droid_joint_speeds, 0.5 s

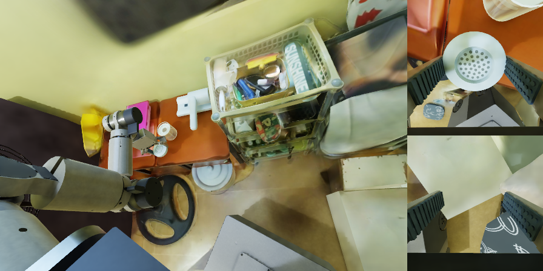R joints 118 -87 69 83 -9 -60 -154, 363 -448 -188, 22 -3 -98, -1 -100 3, 76. L joints -130 -96 58 -97 5 94 -15, 401 604 -126, 0 0 -100, 74 -67 0, 71. Base. Head 34 74. Camera 375 30 636, 18 45 -87, 42 -84 -35

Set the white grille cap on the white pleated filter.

[0.00, 0.00, 0.00, 0.00, 0.00, 0.00, 0.00, 0.00, -0.27, 0.15, 0.06, 0.04, 0.02, 0.26, -0.05, 0.26, 0.000, 0.000, 0.000, 0.00, 0.00]
